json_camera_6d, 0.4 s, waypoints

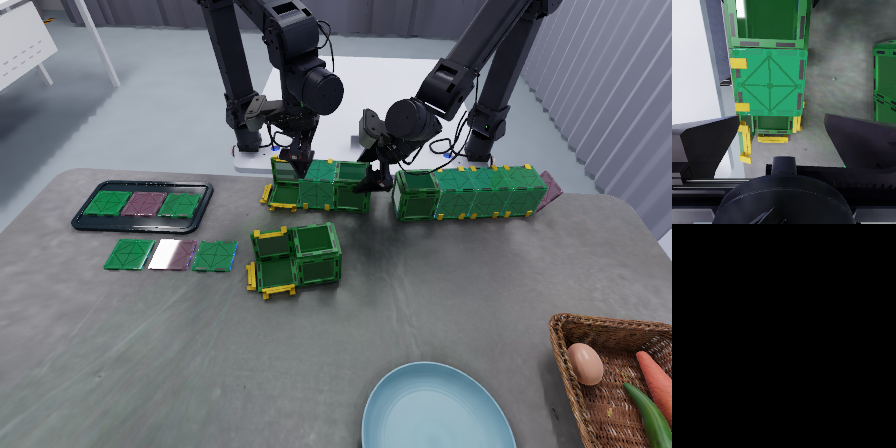R -67 -130 726, -1 69 73, -5 72 -69, 87. L 48 -104 765, -68 45 58, -8 73 -67, 81. Camera 560, 1 -69 -73
{"right": {"position": [-0.067, -0.130, 0.726], "rotation": [0.999, 0.047, -0.027, -0.052, 0.724, -0.688], "gripper": 0.087}, "left": {"position": [0.048, -0.104, 0.765], "rotation": [0.730, 0.505, 0.460, -0.085, 0.735, -0.673], "gripper": 0.081}}

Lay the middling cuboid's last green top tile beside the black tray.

{"right": {"position": [-0.038, -0.132, 0.744], "rotation": [0.997, 0.065, -0.045, -0.078, 0.723, -0.686], "gripper": 0.087}, "left": {"position": [0.048, -0.105, 0.765], "rotation": [0.730, 0.505, 0.460, -0.085, 0.735, -0.672], "gripper": 0.050}}
